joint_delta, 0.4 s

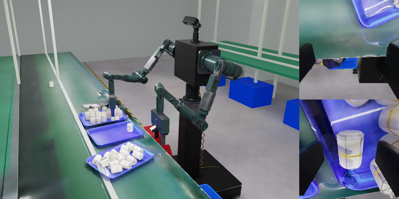R joints -51 88 72 -69 13 105 27, 549 -221 74, 0 -1 -100, -18 -98 1, 57. L joints -109 -88 102 -114 -8 132 -17, 427 419 153, -1 -1 -100, 2 -100 1, 80. Camera 950 1675 884, -32 -88 -34, -94 35 0

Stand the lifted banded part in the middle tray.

R489496503505503481495488 L489476506482505514476500
